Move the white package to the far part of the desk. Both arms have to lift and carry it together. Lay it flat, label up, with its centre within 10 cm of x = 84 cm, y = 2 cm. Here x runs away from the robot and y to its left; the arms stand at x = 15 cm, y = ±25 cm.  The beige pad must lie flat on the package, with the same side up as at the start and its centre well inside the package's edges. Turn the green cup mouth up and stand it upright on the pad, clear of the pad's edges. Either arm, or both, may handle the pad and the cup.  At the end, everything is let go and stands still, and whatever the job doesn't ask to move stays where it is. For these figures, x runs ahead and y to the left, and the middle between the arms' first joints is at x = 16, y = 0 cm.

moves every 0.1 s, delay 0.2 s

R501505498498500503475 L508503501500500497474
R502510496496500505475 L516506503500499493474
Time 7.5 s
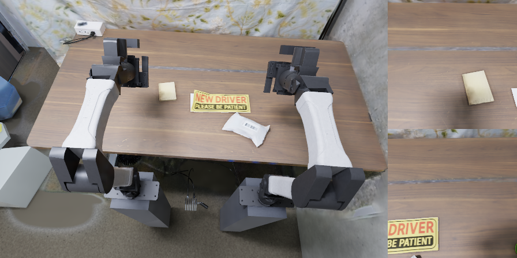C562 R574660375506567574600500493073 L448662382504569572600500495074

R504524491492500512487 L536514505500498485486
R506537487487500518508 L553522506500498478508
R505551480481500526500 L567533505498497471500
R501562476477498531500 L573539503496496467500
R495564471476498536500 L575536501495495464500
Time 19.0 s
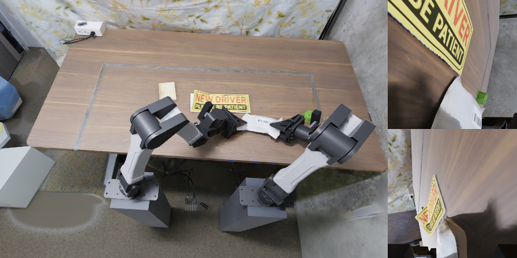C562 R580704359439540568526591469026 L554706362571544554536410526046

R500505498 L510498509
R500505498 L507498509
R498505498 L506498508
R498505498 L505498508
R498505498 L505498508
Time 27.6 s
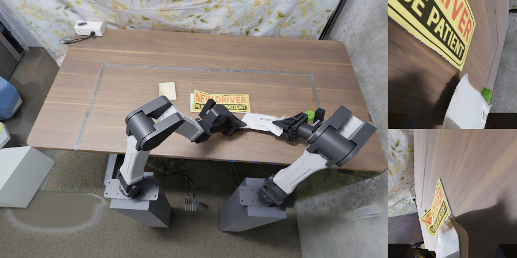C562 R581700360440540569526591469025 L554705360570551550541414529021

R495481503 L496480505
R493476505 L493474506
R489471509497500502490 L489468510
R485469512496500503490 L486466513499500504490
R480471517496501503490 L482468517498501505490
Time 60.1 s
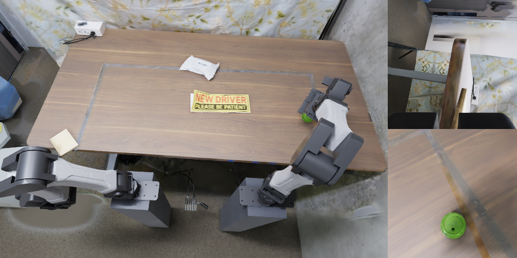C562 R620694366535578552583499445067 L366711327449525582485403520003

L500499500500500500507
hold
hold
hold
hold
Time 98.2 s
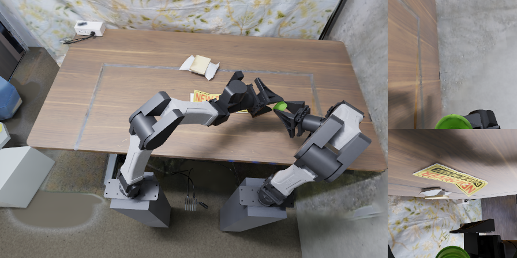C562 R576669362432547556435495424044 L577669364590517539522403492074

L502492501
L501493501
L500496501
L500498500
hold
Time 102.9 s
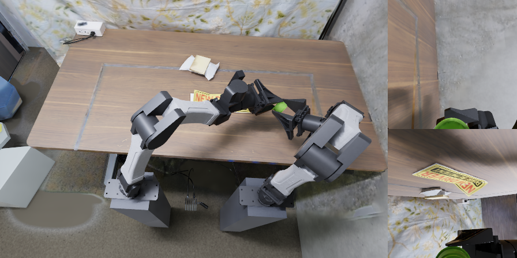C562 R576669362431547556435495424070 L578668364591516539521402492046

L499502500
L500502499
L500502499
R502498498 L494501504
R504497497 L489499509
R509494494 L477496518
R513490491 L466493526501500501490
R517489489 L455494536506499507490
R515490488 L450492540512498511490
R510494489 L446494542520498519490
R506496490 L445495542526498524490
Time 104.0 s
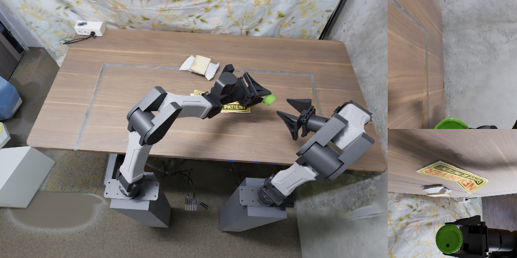C562 R580667360432546557434497425070 L568672377588519543524403493046

R504499493 L444496543529498529490
R503500495 L444495545530498531490
R503502496 L441491545530499532490
R503502497 L437488545530499533490
R504502497 L432487543528500534490
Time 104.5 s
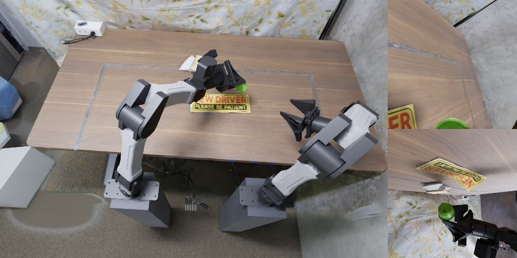C562 R581665358431545557435496424070 L546679397578532554552420472046

R504503497 L428486542527500535490
R503502498 L425484539525500536490
R502502499 L424483536524500537490
L428484535522500536490
L432485535520501535490
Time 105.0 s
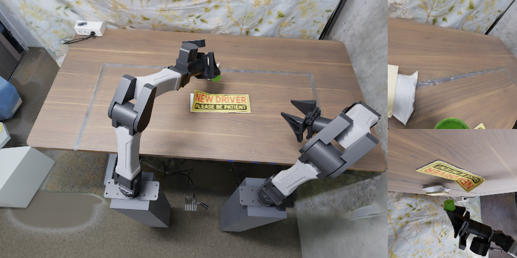C562 R582665358431546556435495424070 L521684415563542565577456454046

L452490534516501528490
L471499533512501522490
L488508525507501515490
L496515516502500510490
L497509508501500507490
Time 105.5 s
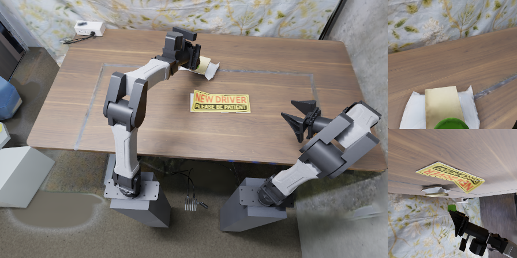C562 R582665358431547555435495424070 L502683430549544575585492448046

L498496506502500504490
L499487505504500503490
L499486505504499503490
L499487505503499502490
L499487505503499502490
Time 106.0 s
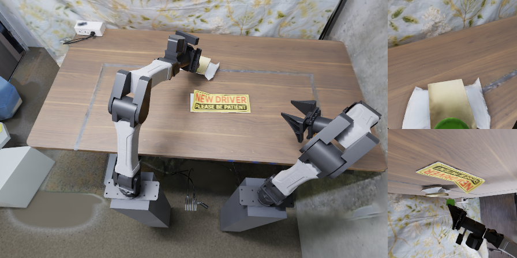C562 R582665358431547555435495424070 L501689432548548574585496447046

L500489503502500502490
L500493501
L500499498
L501501497
L501500497
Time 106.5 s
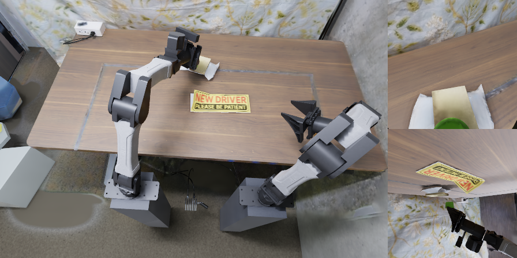C562 R582665358431547555435495424070 L501686434546546575585499448046

L501498499
L500497500
L500497500
L500496501
L500496501
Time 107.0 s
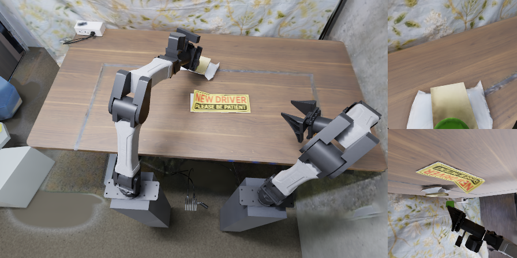C562 R582665358431547555435495424070 L501687433546548575585500448046

L500496501
L500496501
L501497502
L502498504
L505499509
L507503512
L511510517
L513523518497500501490
L514533519494500502490
L514536519493500502490
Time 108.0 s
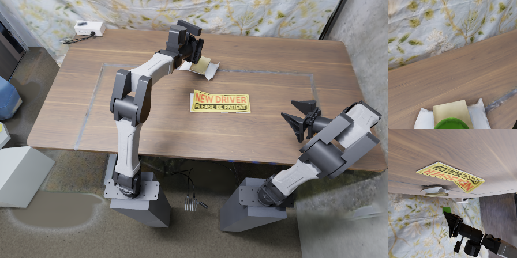C562 R582665358431547555435495424070 L504679438547542577585501447046

L512533518493499502490
L510529516494499501490
L508531511494499501490
L507536508495499501490
L504540503494499501490
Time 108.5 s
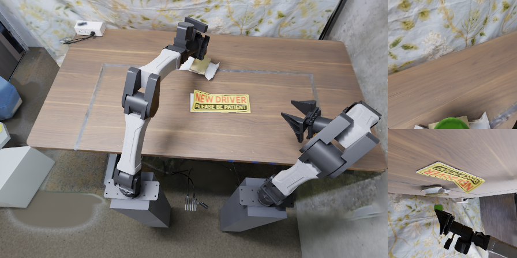C562 R582665358431547555435495424070 L509683447548543577585501447046

L502541501494499501490
L502535500495499501490
L501528500497499500490
L501524500
L502523500
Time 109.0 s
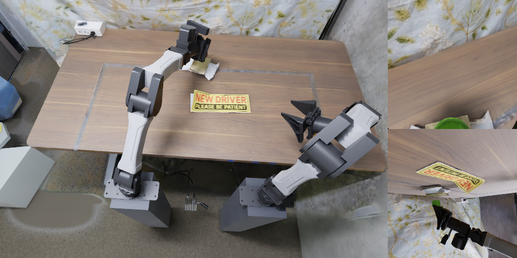C562 R582665358431547555435495424070 L510689448547545576585501447046

L501524500
L501524500497499500490
L501524499497499500490
L500521498496499500490
L501513497
L500503499
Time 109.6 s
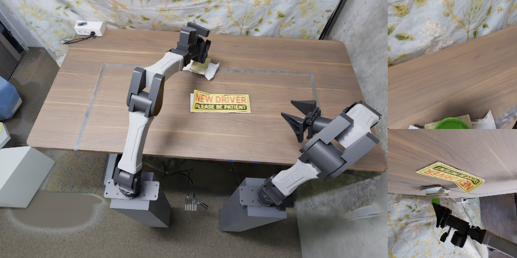C562 R582665358431547555435495424070 L511693449546546576585501447046

L500497500
L500497500
L500498500
L500498500
L500498500
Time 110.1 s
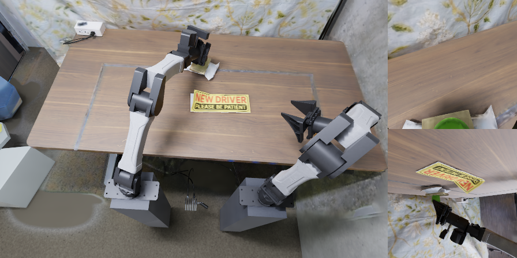C562 R582665358431547555435495424070 L511696448546547575585500448046

L500498500
L500498500
L500498500
L500498500
L500498500500501500527
L500498500500501500527
L500498500500501500526
L500498500500501500506
L500498500
L500498500
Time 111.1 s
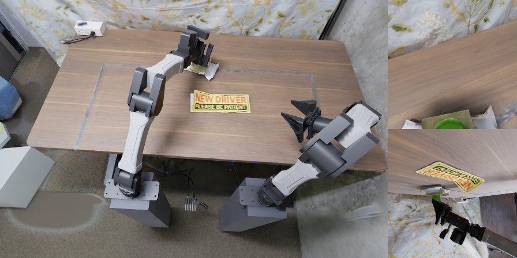C562 R582665358431547555435495424070 L511696448546547575585500448074

L500498500
L499498500
L499498500
L499498500
L500497500
L501497500
L501497500
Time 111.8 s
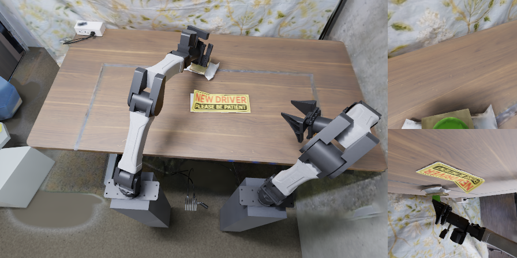C562 R582665358431547555435495424070 L511696448546548575585500448072

L500497501
L500497501
L501497501
L501498500
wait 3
L500495500501500500500
L500490500502500500500
L499475499505500499500
L499461499507500498500
L497446496509499497500
L496433493511500496500
L485439475507500498500
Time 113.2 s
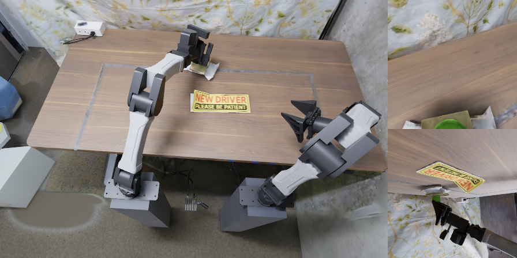C562 R582665358431547555435495424070 L511693448547546575585500448072

L476455458502500500500
L471475449497500501500
L469487452496499502500
L472496460495499502500
L476501465495500503500
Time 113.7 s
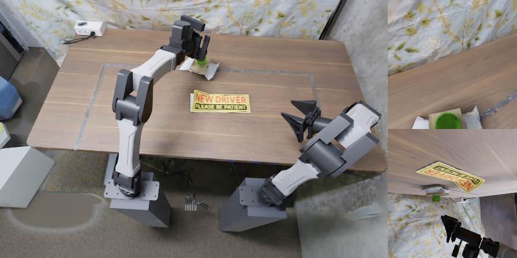C562 R582665358431547555435495424070 L505674437548541577585500447072

L484502473496500502500
L488503478496500502500
L492502485
L493502489
L494502491
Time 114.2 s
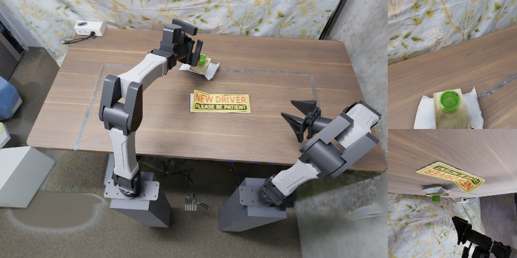C562 R582665358431547555435495424070 L499673427547546576585500448072

L494502492
L494501492
L494501492
L495500494
L497499497
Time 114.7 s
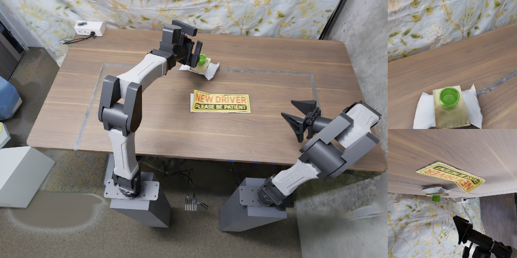C562 R582665358431547555435495424070 L498674426547547575585499448072

hold
hold
hold
hold
hold
